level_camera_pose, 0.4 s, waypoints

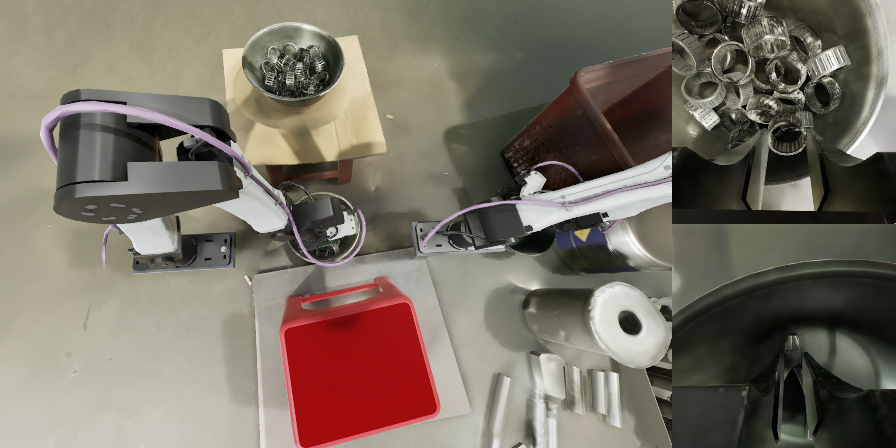R 551 715 222, -17 84 52, 97 4 25, 16. L -36 668 133, 35 94 7, 19 0 -98, 34. Camera 740, 4 97 25, 100 -4 0
R638679306483584552597504525016 L491667283535594507519500402034

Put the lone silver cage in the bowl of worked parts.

R640679306485584552597501526000 L491667283535594507519500402027
